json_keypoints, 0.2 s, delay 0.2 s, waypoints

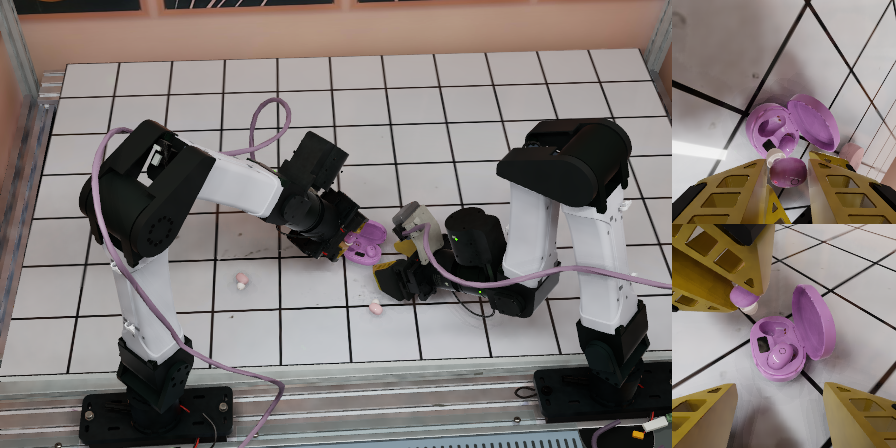R 245 -33 27, 59 69 -42, 76 -65 0, 54. L 265 32 62, 36 -48 -80, 49 -64 60, 20. Camera -672 116 1124, 67 -5 -74, -7 -100 0
{"right": {"points": [174.2, -116.1, 77.7, 216.8, -9.2, 27.5, 272.9, -57.1, 27.1]}, "left": {"points": [221.7, 88.6, 158.2, 274.9, 18.7, 73.9, 255.4, 44.3, 49.9]}}

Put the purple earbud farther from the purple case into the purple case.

{"right": {"points": [175.0, -117.2, 76.9, 216.9, -9.6, 27.4, 273.9, -57.7, 27.2]}, "left": {"points": [225.1, 84.8, 149.7, 276.8, 17.4, 63.2, 260.0, 39.4, 42.8]}}
